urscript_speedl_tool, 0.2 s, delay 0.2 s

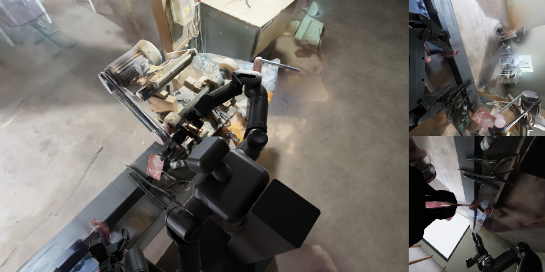R -210 1125 516, -63 57 -54, -3 -71 -71, 3. L -413 1151 181, -36 58 73, 89 -2 45, 95. Camera 1467, 0 87 50, 100 0 0

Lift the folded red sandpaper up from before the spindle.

speedl(in_tool([0.000, 0.000, 0.000, 0.00, 0.00, 0.00]), a=5) # right
rq_move(255) # right
speedl(in_tool([0.005, 0.022, 0.025, -0.07, -0.02, 0.12]), a=5) # left
rq_move(0) # left
